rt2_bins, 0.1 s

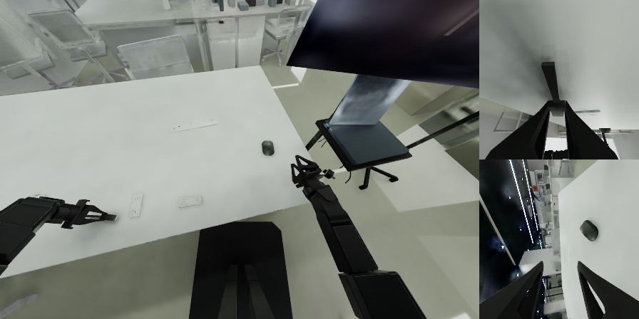R 480 -216 164, 94 29 -16, -17 -1 -99, 54. L 283 604 22, -4 -42 -91, 100 -9 0, 23. Base. Camera 218 22 650, 49 -1 -87, 0 -100 1

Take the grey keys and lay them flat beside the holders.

0 128 128 128 128 128 128 114 128 128 128 128 128 128 221 128 128 128
